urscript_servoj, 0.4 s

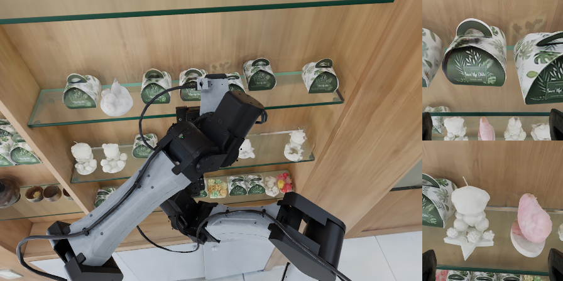R joints 57 93 48 20 52 18, 334 46 74, 97 5 -25, 6 -100 3, 87. L joints -57 99 118 -57 -55 -29, 336 -39 308, 93 5 -35, 4 -100 -4, 93. Camera -118 1 761, 62 -7 -78, -11 -99 0
servoj([1.0004, 1.6229, 0.8465, 0.3538, 0.9063, 0.3078]) # right
rq_move(30) # right
servoj([-0.9991, 1.7261, 2.0607, -0.9935, -0.9523, -0.5125]) # left
rq_move(15) # left

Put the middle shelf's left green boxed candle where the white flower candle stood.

servoj([1.1155, 1.8867, 1.1582, 0.1759, 1.1408, 0.4599]) # right
servoj([-0.8501, 1.6446, 2.1037, -1.2593, -0.7695, -0.6035]) # left
rq_move(13) # left
